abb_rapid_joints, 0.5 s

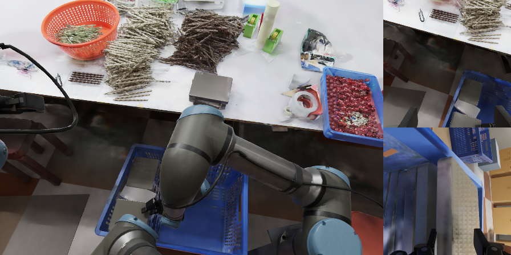R joints -28 -159 -105 -128 -118 84, 280 208 -282, -9 89 -45, 15 46 88, 45. L joints -46 -53 -110 -84 72 40, 377 365 423, 50 1 -87, 0 -100 -2, 88. Camera 11 48 844, 52 -10 -85, -18 -98 0
T_ROB_R: MoveAbsJ [-28.3,-158.8,-105.0,-128.0,-118.4,83.8], vmax, fine, tool0;
T_ROB_R: g_MoveTo 44.8;
T_ROB_L: MoveAbsJ [-46.1,-53.4,-109.7,-84.3,71.7,40.3], vmax, fine, tool0;
T_ROB_L: g_MoveTo 87.6;

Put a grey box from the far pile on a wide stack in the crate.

T_ROB_R: MoveAbsJ [-28.8,-158.7,-106.8,-128.9,-118.7,83.2], vmax, fine, tool0;
T_ROB_R: g_MoveTo 45.6;
